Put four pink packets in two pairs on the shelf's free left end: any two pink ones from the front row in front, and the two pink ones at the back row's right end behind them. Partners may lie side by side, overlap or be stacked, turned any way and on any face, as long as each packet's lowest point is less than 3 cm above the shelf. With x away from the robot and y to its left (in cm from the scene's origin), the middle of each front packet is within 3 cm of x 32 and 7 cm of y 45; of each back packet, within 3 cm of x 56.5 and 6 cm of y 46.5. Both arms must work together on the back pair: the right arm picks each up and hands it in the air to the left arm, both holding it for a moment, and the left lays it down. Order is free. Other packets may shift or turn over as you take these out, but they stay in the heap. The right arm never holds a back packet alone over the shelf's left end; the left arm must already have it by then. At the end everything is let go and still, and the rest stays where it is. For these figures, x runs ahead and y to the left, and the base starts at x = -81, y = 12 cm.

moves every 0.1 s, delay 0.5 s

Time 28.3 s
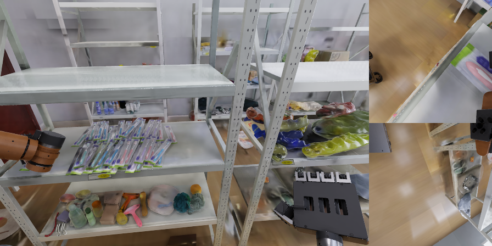C527 R592615342540585534425551458047e614633237 L306640423491599509400491503014e331553352 E514528

L500499500500500500511
L500495500500500500510
L499493500500500500507
L499495500
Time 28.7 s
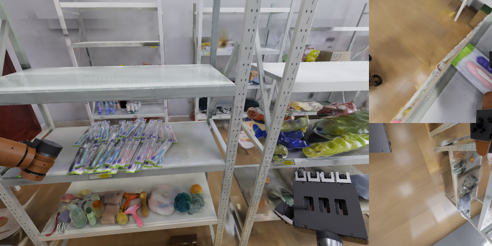C527 R592615342540585534425551458047e614634237 L303647421492599508400492505014e331556352 E514528

hold
hold
hold
L501492500500500500506
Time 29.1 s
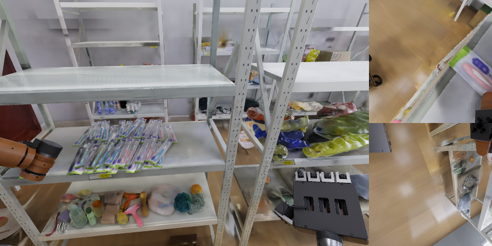C527 R592615342540585534425551458047e614634237 L303647421492599508400492505031e331556352 E514528

L502483500500500500506
L507473504500500501509
L513467508500499502508
L527472516499497502500
L539478521498496503500
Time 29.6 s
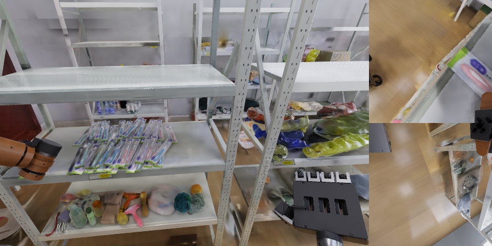C527 R592615342540585534425551458047e614633237 L303646421492599508400492505034e330554352 E514528

L548485518499497502500
L552491512500498501500
L555496506
L558500503501499499500
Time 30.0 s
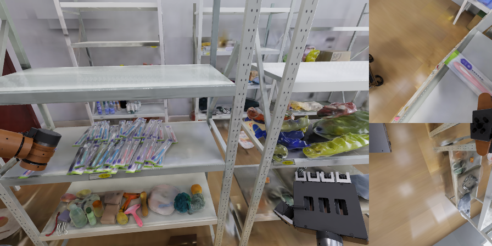C527 R592615342540585534425551457047e614633237 L307635423489599506401489504046e330550352 E514528

L559501502
L559501501501500499500
L559500501
L559501501502500499500
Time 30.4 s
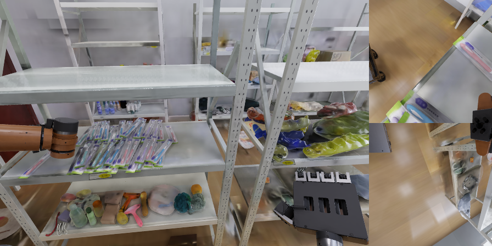C527 R592615342540585534425551458047e614633237 L327629429485599504401485499046e337560358 E514528

L558501500
L557501500500499499500e549514509
L559500500e553513506
L559499500501500499500
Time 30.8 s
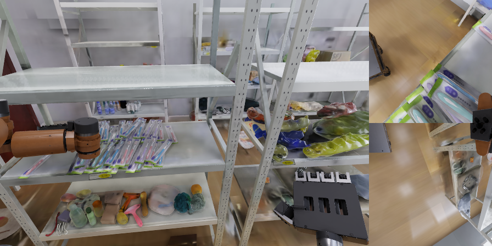C527 R592615342540585534425551458047e614633237 L351629429485599504401485498046e351573364 E514528

L558500500
L558500500501500500500
L556502502
L555505503
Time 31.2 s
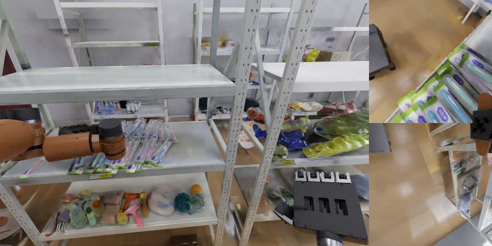C527 R592615342540585534425551458047e614633237 L376629429485599505401485496046e371582368 E514528

L541505502e549509481
L530505502e539507482
L515505500
L505501499
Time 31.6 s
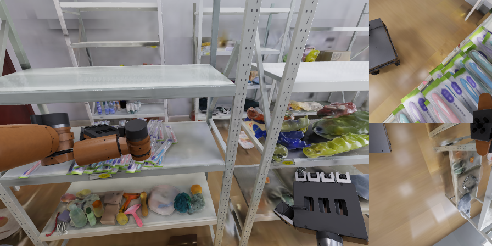C527 R592615342540585534425551458047e614634237 L400629430485599507401485496045e395586367 E514528

L500499500
hold
hold
hold
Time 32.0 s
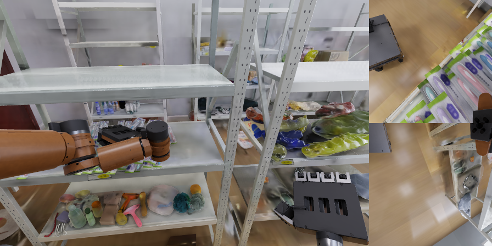C527 R592615342540585534425551458047e614634237 L416631431485599507401486496045e413589361 E514528

hold
L499507500502499498500
L498514501504498497500
L498518500502498498500
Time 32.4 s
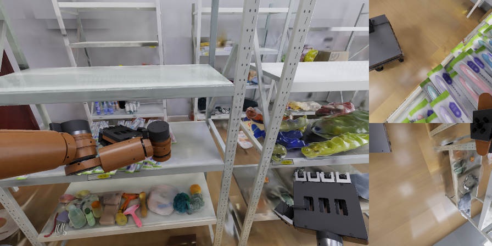C527 R592615342540585534425551458047e614634237 L417631431485599507401486496045e415589360 E514528

L498518499501499499500
L499514499
L500510499
L500507500
L500505500e502507495
L500503500e501507496
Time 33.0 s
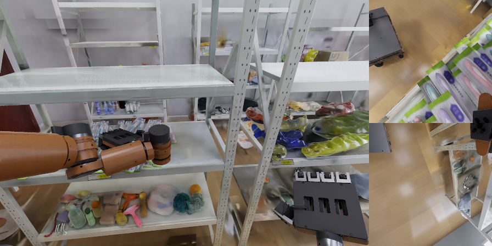C527 R592615342540585534425551458047e614634237 L416637432489599511401489493045e416591358 E514528

L500502499
hold
hold
hold
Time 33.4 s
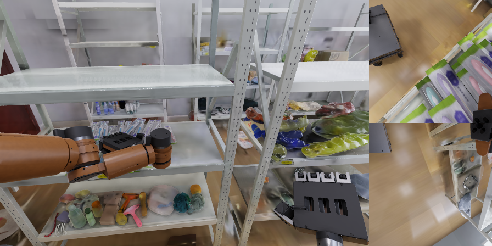C527 R592615342540585534425551458047e614634237 L416641432489599511401489493045e418593357 E514528

L499501500500500500493
L499501500500500500493
L499502500500500500494
L499503500500500500494
L499503499500500500492
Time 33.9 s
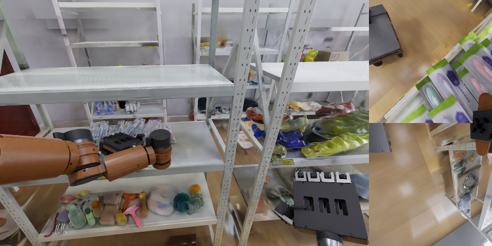C527 R592615342540585534425551458047e614634237 L416642432489599511401490493045e418594356 E514528

L499502499500500500494
L499502500499500500487
L499502500499500500491
hold
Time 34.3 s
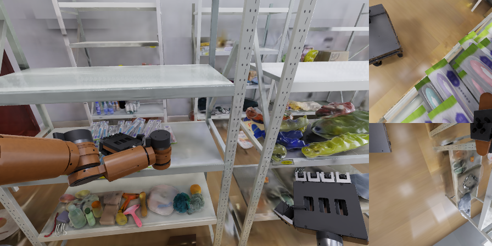C527 R592615342540585534425551458047e614634237 L416642432489599511401490493032e418595356 E514528

hold
L500496500
L500492500
L500485500
